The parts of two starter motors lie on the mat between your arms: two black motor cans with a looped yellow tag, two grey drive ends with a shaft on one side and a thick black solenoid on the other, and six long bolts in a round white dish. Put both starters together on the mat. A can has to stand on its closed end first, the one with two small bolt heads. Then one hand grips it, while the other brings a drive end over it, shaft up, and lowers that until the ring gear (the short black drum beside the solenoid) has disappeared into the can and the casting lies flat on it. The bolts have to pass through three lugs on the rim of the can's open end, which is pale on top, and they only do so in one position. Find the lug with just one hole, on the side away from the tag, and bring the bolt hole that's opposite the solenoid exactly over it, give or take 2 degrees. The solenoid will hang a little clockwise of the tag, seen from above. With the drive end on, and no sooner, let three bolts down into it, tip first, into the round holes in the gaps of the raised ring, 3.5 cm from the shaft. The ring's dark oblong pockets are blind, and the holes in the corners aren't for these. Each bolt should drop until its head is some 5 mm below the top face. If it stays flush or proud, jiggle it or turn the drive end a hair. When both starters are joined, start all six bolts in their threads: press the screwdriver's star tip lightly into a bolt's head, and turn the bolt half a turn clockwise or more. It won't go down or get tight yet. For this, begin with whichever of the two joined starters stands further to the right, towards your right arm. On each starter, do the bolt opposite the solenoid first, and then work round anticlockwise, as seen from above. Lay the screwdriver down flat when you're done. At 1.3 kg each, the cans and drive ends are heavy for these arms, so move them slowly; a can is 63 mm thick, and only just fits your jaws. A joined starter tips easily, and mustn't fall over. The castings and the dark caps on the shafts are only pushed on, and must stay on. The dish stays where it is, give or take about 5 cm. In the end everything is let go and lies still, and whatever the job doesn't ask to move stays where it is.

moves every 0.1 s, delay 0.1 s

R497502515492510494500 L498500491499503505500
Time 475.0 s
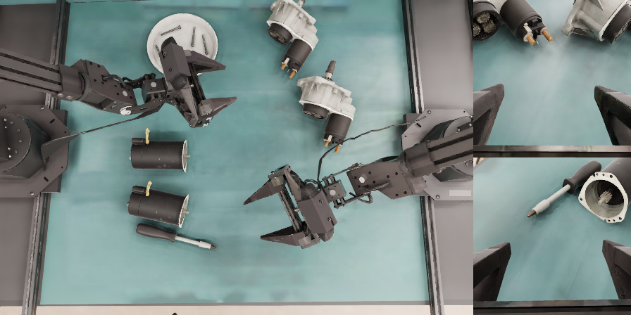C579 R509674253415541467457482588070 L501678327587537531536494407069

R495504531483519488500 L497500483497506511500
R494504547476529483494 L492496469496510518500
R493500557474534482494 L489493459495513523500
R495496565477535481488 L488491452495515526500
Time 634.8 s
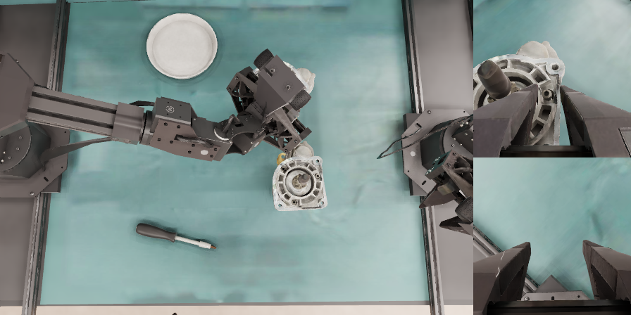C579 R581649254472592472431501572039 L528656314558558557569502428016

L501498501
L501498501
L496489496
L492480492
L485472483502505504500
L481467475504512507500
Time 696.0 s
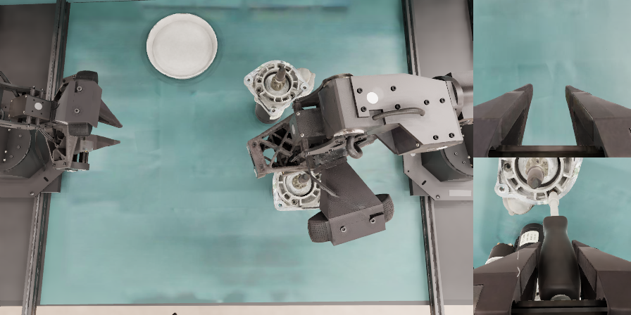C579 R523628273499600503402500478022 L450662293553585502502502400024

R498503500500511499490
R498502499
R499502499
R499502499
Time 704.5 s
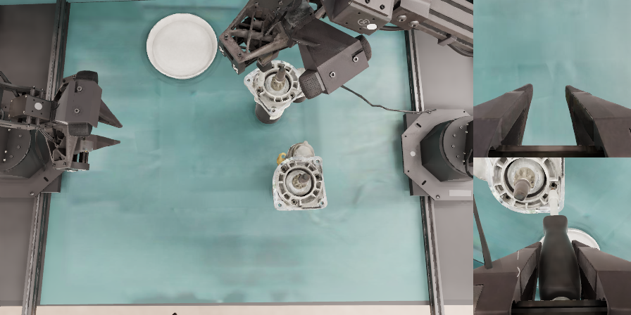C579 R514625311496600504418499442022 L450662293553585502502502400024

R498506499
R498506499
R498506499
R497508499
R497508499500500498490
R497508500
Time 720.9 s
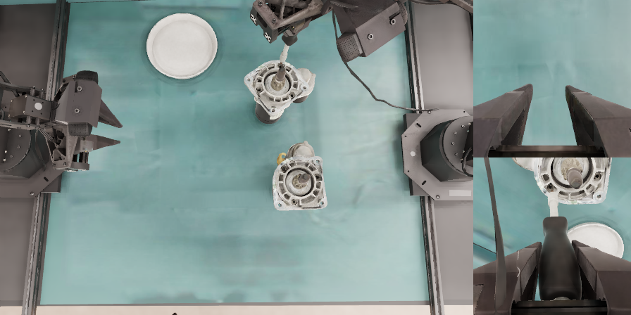C579 R524623321496600504418499442022 L450662293553585502502502400024

R501498501
R501498501
R501498501
R501498501
R501498501
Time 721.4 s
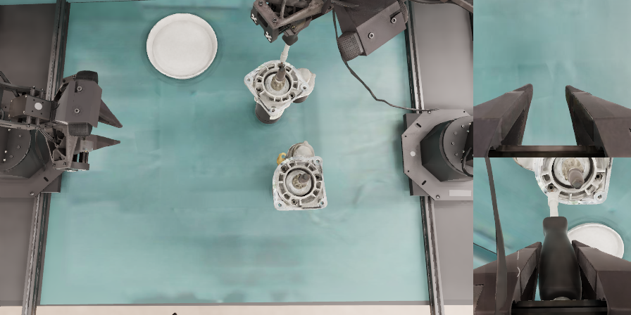C579 R524623322496600504419499442022 L450662293553585502502502400024

R500498500
R500498499
R500498500
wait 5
R499503500
R498506501500500499490
R498510501
R499513501
R499512501
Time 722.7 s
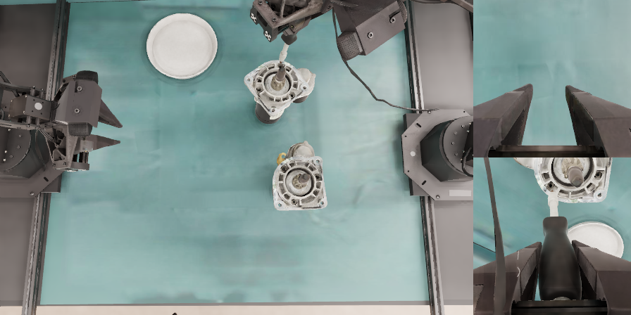C579 R524624322495600504419499442022 L450662293553585502502502400024

R500509500
R501507500
R501506500
R501506500
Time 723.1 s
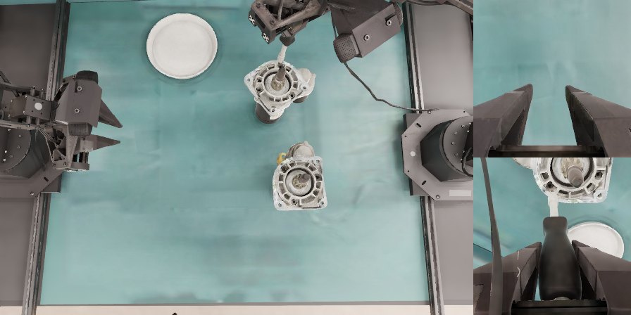C579 R523625322495600504419498442022 L450662293553585502502502400024

R501506500
R500507500499500497490
R499508501
R499507501
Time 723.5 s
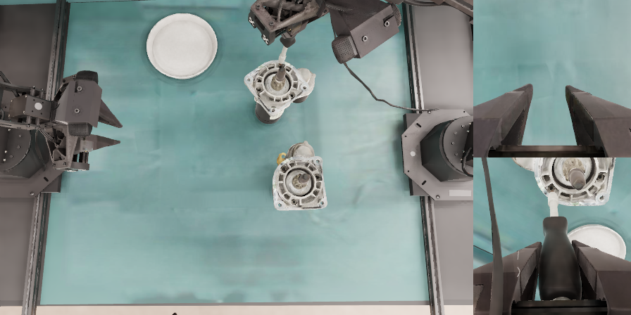C579 R523626322497600503419500442022 L450662293553585502502502400024

R499507501499500498490
R498506501499515498490
R499505501499530498490
R499503501499539499490
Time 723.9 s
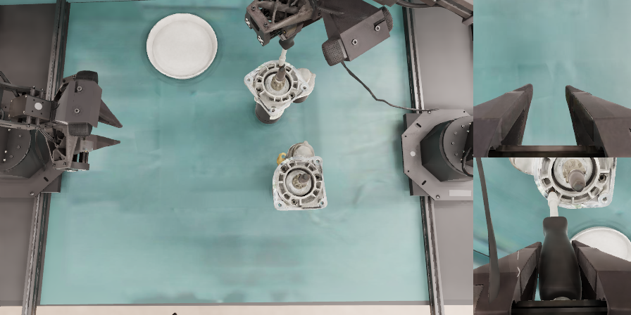C579 R523628322499600503413501451022 L450662293553585502502502400024

R499502501500541500490
R499501501500541500490
R498501500500541500490
R499502500499541500490
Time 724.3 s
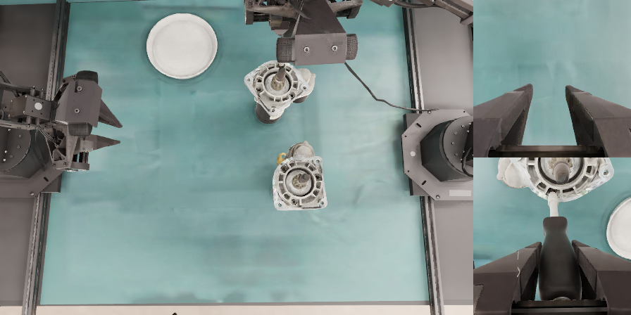C579 R521628322501600503400501501022 L450662293553585502502502400024

R499502501499541500490
R499502500500525500490
R498502500500510500490
R498502500
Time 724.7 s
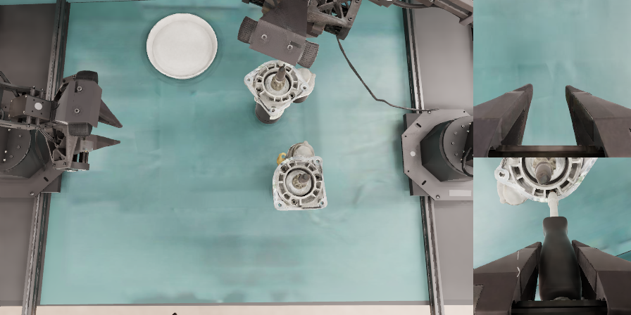C579 R520628323502600502408501540022 L450662293553585502502502400024

hold
hold
hold
hold
hold
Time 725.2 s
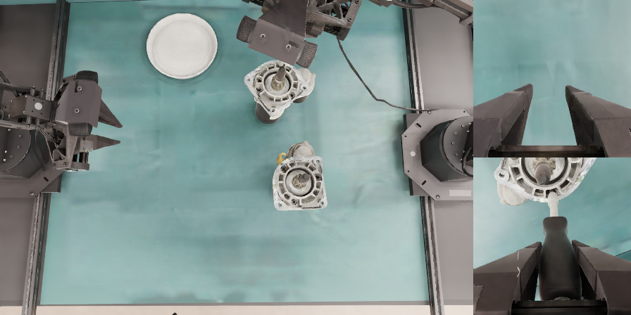C579 R520628323502600502409501541022 L450662293553585502502502400024

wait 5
R499502500499517499490
R499503500499534499490
R500503500499544499490
R500504500500545499490
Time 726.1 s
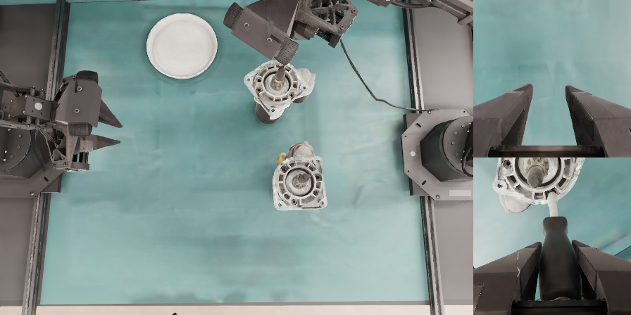C579 R519628324502600502424501565022 L450662293553585502502502400024

R501503500500545499490
R501503501500545499490
R501504500499528499490
R500503500499511499490
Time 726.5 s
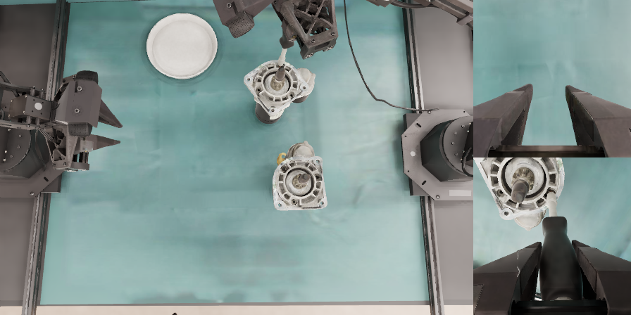C579 R519628325503600501469500595022 L450662293553585502502502400024

R500503500
R500503500
R500504499
R500504499
R500503500
R500503500
R500504499
R500503499
R500503499
R500504499
R500503499
R500503499499523499490
R500503500499545499490
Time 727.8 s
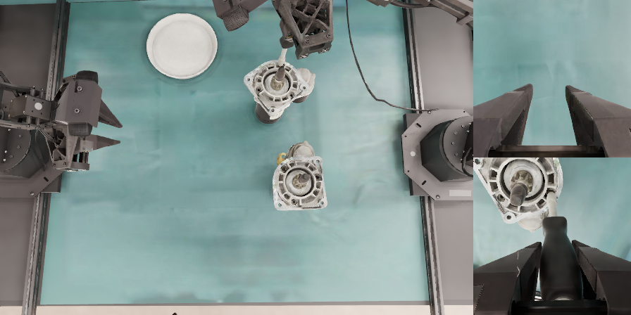C579 R519629326503600501479500598022 L450662293553585502502502400025

R501503500499558499490
R501503500500560499490
R500503500500560500490
R501503500500560499490
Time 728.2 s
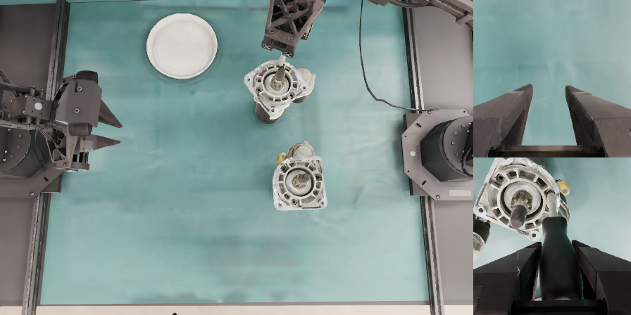C579 R520628328503600499548500587022 L450662293553585502502502400025

R500504501500560499490
R501504500500560499490
R501503501500560499490
R501503501500560499490
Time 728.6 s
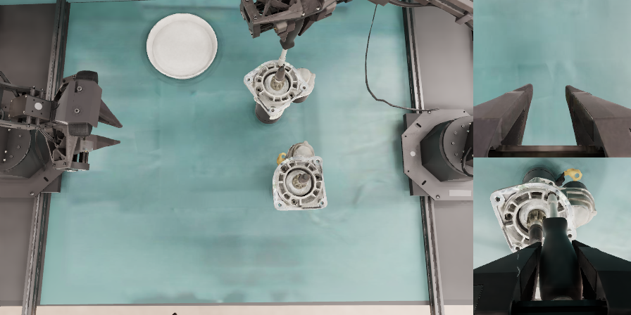C579 R522628329501600498596500528022 L450662293553585502502502400025

R501503502500560499490
R501503502500561499490
R501503501500561499490
R502503502500561499490
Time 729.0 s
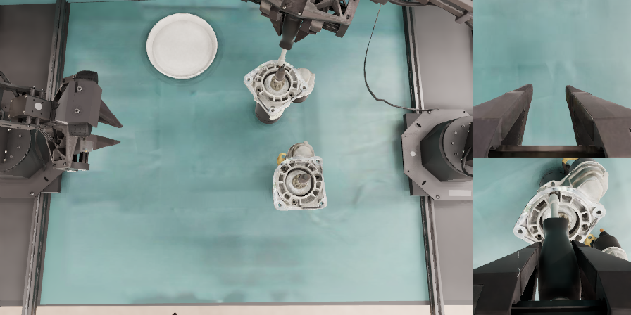C579 R524629328499600498587500451022 L450662293553585502502502400025

R502503501500560499490
R502503502500560499490
R502503502500561499490
R502503502500561499490
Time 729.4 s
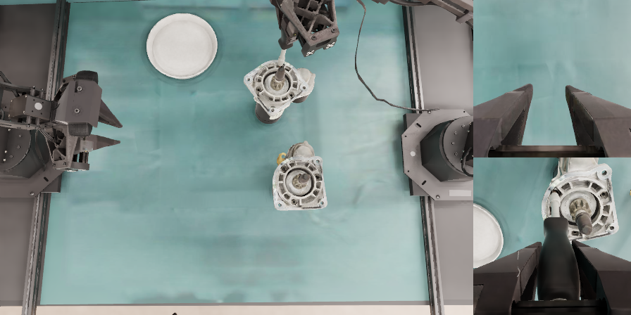C579 R525629326498600500527500404022 L450662293553585502502502400025

R506496501500538501490
R508489499501515502490
R510482499501503504490
R511476498502501505490
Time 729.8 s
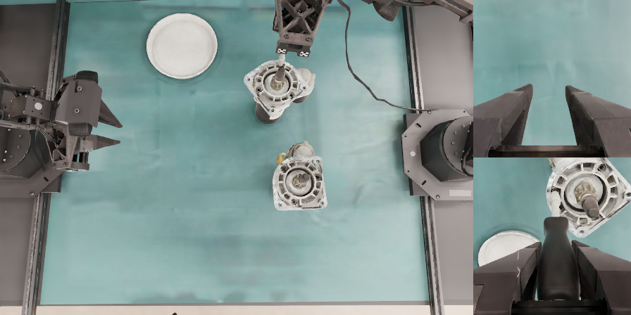C579 R525628325497600501485501401022 L450662293553585502502502400025

R510473499502482505490
R508472499501463503490
R505471499500451503490
R504471500500448503490
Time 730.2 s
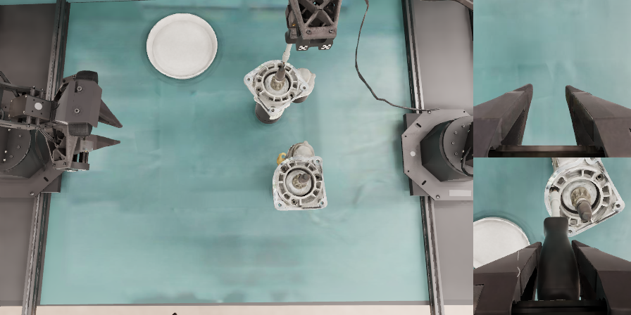C579 R527623325494600500514501401022 L450662293553585502502502400025

R502478501501453501490
R502482502502459501490
R503495507509467500490
R505505512516473501490
